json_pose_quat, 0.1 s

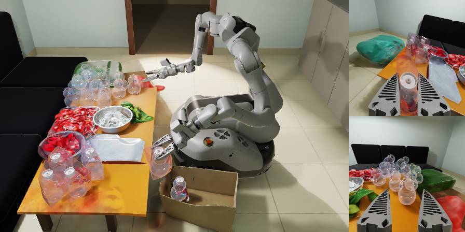R 486 -458 439, 92 -22 -33, -23 -97 0, 107. L 459 449 488, 82 9 -57, 23 -96 17, 62. Camera 482 1571 1470, -8 -82 -56, -99 10 0
{"right": {"position": [0.486, -0.458, 0.439], "rotation": [0.068, 0.810, -0.095, 0.574], "gripper": 0.107}, "left": {"position": [0.459, 0.449, 0.488], "rotation": [0.024, 0.874, 0.143, 0.464], "gripper": 0.062}}

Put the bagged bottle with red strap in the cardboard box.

{"right": {"rotation": [0.068, 0.811, -0.095, 0.574], "gripper": 0.108}, "left": {"position": [0.396, 0.443, 0.450], "rotation": [0.062, 0.890, 0.038, 0.450], "gripper": 0.056}}
